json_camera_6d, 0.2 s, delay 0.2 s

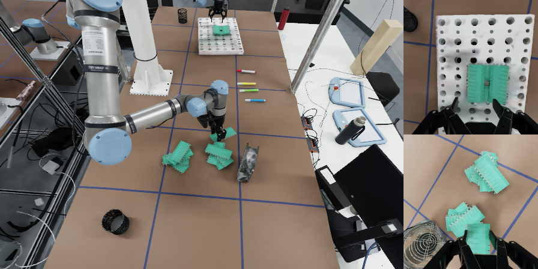R 76 11 1094, 0 69 72, -46 -64 61, 60. L 127 -949 1744, -6 65 76, 100 2 6, 87. Camera 1004, 1 -58 -82
{"right": {"position": [0.076, 0.011, 1.094], "rotation": [-0.887, 0.336, -0.316, -0.462, -0.639, 0.615], "gripper": 0.060}, "left": {"position": [0.127, -0.949, 1.744], "rotation": [-0.024, -0.761, 0.648, 0.998, 0.019, 0.059], "gripper": 0.087}}

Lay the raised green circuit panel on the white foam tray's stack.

{"right": {"position": [0.078, -0.108, 1.096], "rotation": [-0.781, 0.486, -0.393, -0.623, -0.558, 0.548], "gripper": 0.027}, "left": {"position": [0.121, -0.905, 1.634], "rotation": [-0.001, -0.766, 0.643, 1.000, 0.015, 0.019], "gripper": 0.087}}
